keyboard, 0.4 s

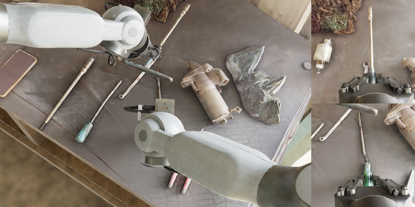R 21 939 407, 2 90 43, 100 0 -4, 20. L -4 874 629, 25 87 43, 87 0 -49, 14. Camera 956, 0 88 47, 100 0 0

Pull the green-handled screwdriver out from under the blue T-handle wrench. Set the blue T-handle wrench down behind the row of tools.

R> r7 s4 x20 L> x14
